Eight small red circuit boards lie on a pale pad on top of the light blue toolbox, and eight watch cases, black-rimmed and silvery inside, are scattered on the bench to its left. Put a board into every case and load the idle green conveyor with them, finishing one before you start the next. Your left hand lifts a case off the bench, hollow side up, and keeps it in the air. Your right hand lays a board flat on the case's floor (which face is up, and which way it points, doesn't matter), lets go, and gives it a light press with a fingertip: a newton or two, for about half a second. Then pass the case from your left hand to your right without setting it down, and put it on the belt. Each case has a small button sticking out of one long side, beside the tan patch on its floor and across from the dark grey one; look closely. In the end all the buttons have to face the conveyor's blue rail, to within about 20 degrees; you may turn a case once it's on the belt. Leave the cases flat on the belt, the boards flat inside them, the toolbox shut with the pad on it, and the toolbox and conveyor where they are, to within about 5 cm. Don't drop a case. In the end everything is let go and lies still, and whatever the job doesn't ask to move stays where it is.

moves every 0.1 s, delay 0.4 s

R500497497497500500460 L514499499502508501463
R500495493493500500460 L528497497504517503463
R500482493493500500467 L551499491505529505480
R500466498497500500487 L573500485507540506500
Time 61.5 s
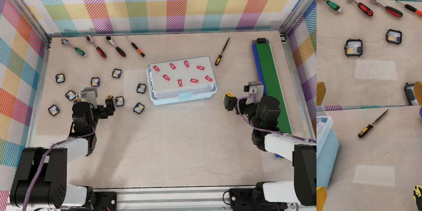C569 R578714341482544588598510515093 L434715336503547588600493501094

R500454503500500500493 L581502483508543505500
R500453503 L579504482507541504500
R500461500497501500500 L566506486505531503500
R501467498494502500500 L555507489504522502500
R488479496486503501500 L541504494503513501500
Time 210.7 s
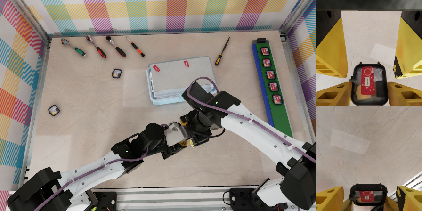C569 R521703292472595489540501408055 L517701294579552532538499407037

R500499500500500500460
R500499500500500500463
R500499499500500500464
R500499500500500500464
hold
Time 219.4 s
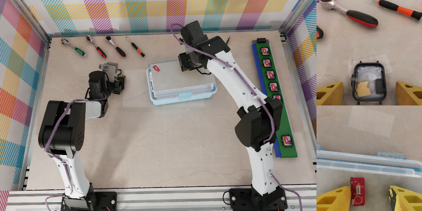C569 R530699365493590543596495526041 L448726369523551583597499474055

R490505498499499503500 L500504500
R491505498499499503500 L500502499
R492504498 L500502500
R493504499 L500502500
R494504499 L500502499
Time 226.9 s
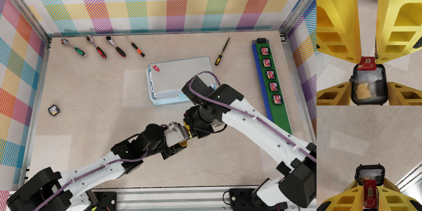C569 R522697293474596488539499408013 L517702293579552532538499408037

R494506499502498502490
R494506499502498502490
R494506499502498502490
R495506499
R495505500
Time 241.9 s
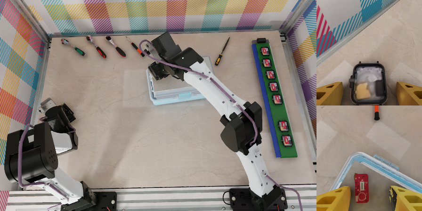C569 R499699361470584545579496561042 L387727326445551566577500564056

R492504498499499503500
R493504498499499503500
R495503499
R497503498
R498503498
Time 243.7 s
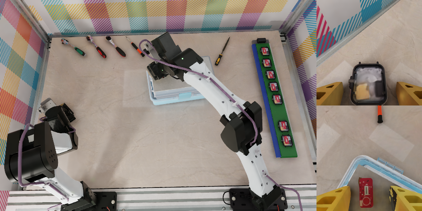C569 R497699361467583545579499561041 L387727327445550567577500564056

R500502497498499499489 L499501498499500500464
R500502497498500499489 L499501498499500500464
R500502497
R500502497
R500495497499500500490 L502496495496500499490
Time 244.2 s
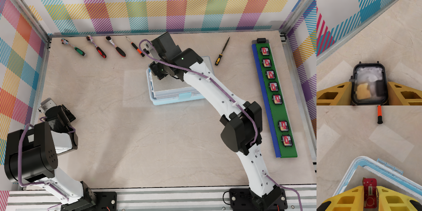C569 R497699362467583545579499561013 L387727327446551567578499563037

R501487497500500501490 L504491493493501498490
R502476495500503503490 L515480492495506498490
R504466492499506505490 L526469495498512499490
R510464484494515507490 L548467493502522501490
R515463477490522509490 L568471489504530501490
R523465467484531512490 L585482485502535500490
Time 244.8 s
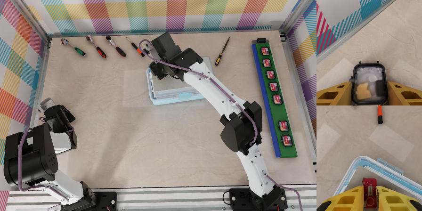C569 R497699361466583545579499561012 L388727325447555565578501563037

R530467456479536512490 L588485484502536500490
R535468450477539512490 L586483484503536500490
R536470451478540510490 L584483482503535500490
R535472452479541509490 L583483482504535500490
R534474453479541508490 L583483482504535500490
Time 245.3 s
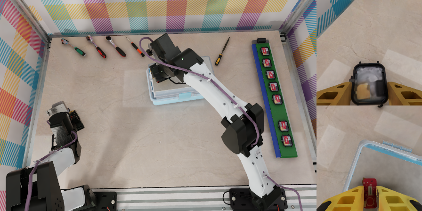C569 R499699353469588537589513543012 L407719319467558575592500540037

R532475454480541507490 L583483481504535500490
R532476454480540507490 L583481481505534499490
R531476455481541507490 L585479481506535498490
R530471457483542507490 L586475483507535497490
R531469458484544506490 L588469485509536495490
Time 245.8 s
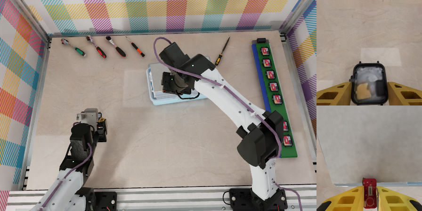C569 R508698332475595519596527491012 L438713312505556582600500494037

R533470458484545504490 L591463487510536494490
R532474459484543502490 L592463485509537493490
R531477461484541501490 L594461484510537491490
R525479469488536501490 L592460485510536490490
R520481474491531502490 L591459484510535489490
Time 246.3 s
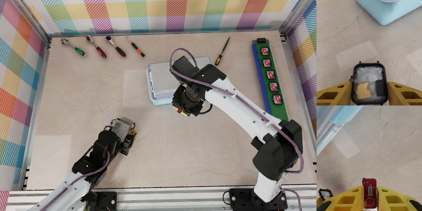C569 R517698312478598498579516441012 L469713302541560569586499450037

R509484481496523502490 L581460487509530488490
R501486486500516503490 L572461489509526488490
R497487492503509503490 L555464493509519488490
R493487495506503503490 L544466496508514489490
R495483502508502504490 L532468498508510489490
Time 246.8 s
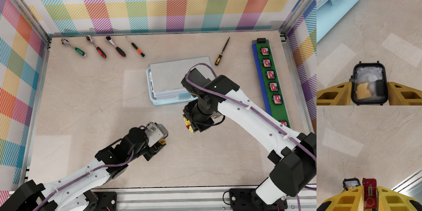C569 R523698297477596484548497412012 L499710295565562543557497418037

R498482506509502505490 L525470500508507489490
R501482508509502505490 L520473499507506490490
R501482509509502505490 L519474500507505490490
R501481509509502505490 L519474500507505490490
R501481509509502505490 L518474500507504490490
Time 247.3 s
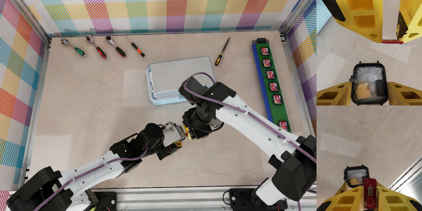C569 R522699291479596480541490409012 L512708294573560532543496410037

R502482508508501504490 L517475501507504491490
R502486506507501502490 L514478503506502492490
R502493505504500501490 L509483504505501494490
R502498505 L505489503503500496490
R502500504 L502495501
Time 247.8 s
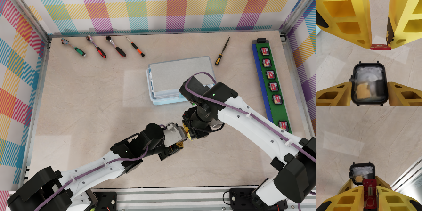C569 R521697292476596483540494409012 L514706293575558530540496408037

R502500504 L500497500
R501500503
R500500502
hold
hold
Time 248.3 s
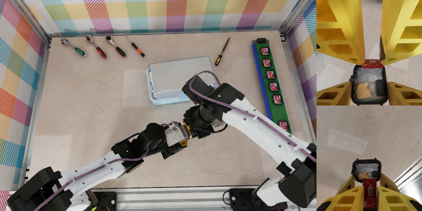C569 R521695292473595486540498408012 L517701294579552532538498408037

hold
R497504502502500501490
R495508503503499501490
R495511502
R497514498
R499514496
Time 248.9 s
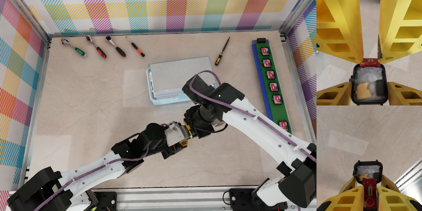C569 R522695293474596487540499408012 L517701294579552532538498408037

R500513494498499499490
R500510494 L499502500
R500509493 L499502500
R501508493 L499502500
R501508493498499498490 L499502500
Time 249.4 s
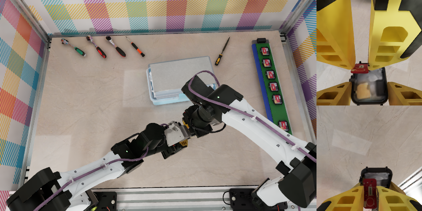C569 R521697295473596490540502408012 L517701294580551532538499408037

R500506494 L499502500
R500506494 L499502500
R500506494 L499502500
R500506494 L499502500
R501504496
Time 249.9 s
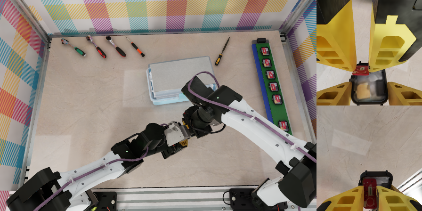C569 R521698295473596490540502408012 L517701294580551532538499408037

R500503498
hold
hold
hold
hold
R502501497498500499514
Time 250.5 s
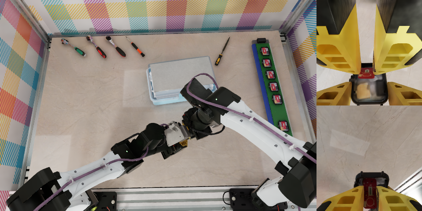C569 R521699293474596489541501409012 L517701294579552532538498408037

R503501495497500499506
R505496492493500498500
R507491490488499496500
R505490494487500496500
R500490499488500498500
R500492498490500499500
R502493495492500500500
R501495494493500501489
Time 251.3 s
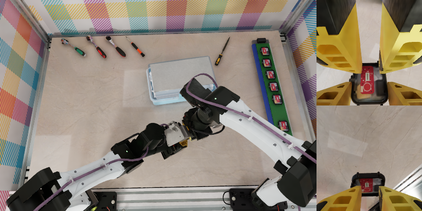C569 R521699293476596486541497409018 L517701294579552532538498408037

R498498494495501501489
R497501494495501501495
R496504494495501501500
R496506496495501501500
R495508496496501502500
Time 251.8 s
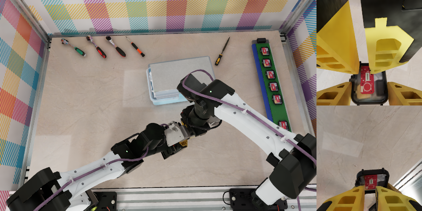C569 R520699294478596482541492409008 L517701294579552532538498408037

R494515494495501501500
R494520491495501501500
R493515493495501501500
R495510494495501501500 L501498501
R497506496495502500500 L503494503503500497490
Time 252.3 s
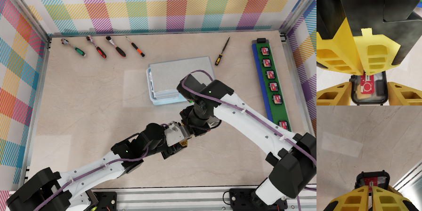C569 R520700293478596481541492409003 L517701294579552532538498408037

R497506495495502500500 L504494503503500497490
R501497496495501500500 L504493503503500497490
R505488496495501499500 L504494503502500497490
R506484502500500501500 L504494503502500497490
R508481507505500503500 L503494502502500497490
R509485506508500504500 L502497501
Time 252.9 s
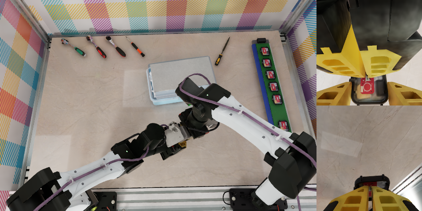C569 R519703293478596481541491409003 L516703293578555531538498408037

R511486507510501505500
R509492505508500503540
R507498503505500502540 L498504498
R503503504504500501534 L498506497
R502506505504500501514 L498506496498501502490
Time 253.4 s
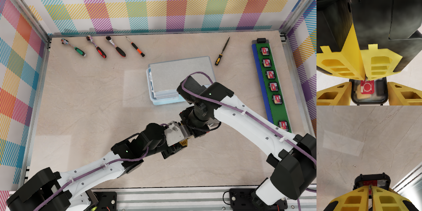C569 R520700293476596483541495409003 L517701294579551533538499408037

R502507506504500500507 L499504496
R501505505504500500500 L498505496498502502490
R501503504503500500500 L498505496498502502490
R502502504 L498505496498501502490
R502499504 L497505497
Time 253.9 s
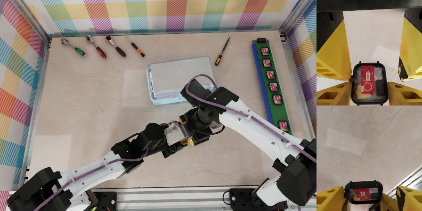C569 R521702292474595485541497409055 L518700295580550534539500408037

R502498504 L497505498
R502498504 L497505498
R502498503 L497505498
R503498503 L498503499
R502497503 L499502499
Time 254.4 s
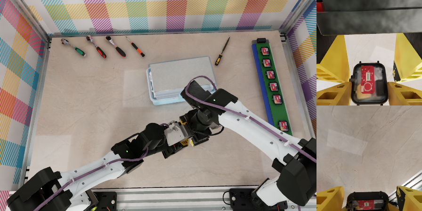C569 R521704293474596486541498409055 L518700294580550533538499408037

R502497502
R501497501
R500497501
R500496501
R500497500
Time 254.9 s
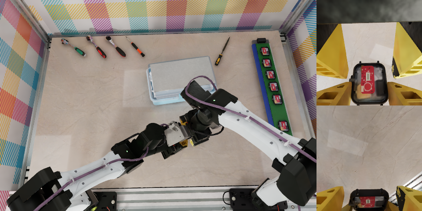C569 R521704293474596487541498409055 L517701294579552532538499408037

R500497500
R500497500
R500498500
hold
hold
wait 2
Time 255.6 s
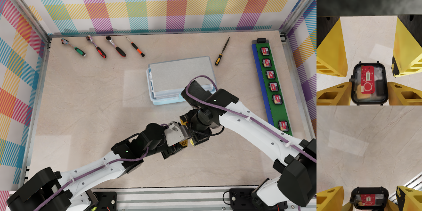C569 R522703293474596488541499409055 L517701294579552532538499408037

R500500500500500500460
R500500500500500500460
R500500500500500500464
R500500500500500500464
R500500500500500500464
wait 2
